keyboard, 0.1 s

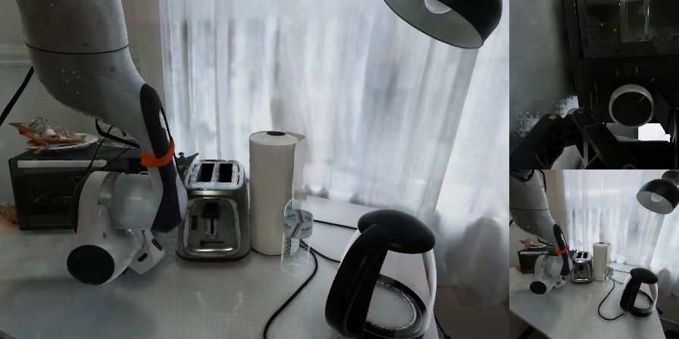R -269 380 709, -10 25 96, 5 -97 25, 59. Camera 440, 1 33 94, 100 -4 0

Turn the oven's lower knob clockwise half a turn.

-
